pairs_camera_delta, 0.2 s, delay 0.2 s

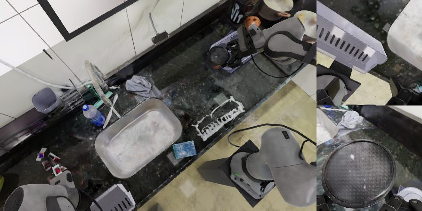R 332 -243 998, -68 23 69, 3 -94 34, 81. L -224 368 741, 33 40 85, 31 -90 30, 88. Camera 1027, 0 -32 -95

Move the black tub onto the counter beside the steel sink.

R: position x=-41 y=+34 z=-16 rotation rx=+1.3 ry=-1.9 rz=-8.5 grip=-15 | L: position x=+0 y=+0 z=+0 rotation rx=+0.0 ry=+0.0 rz=-0.1
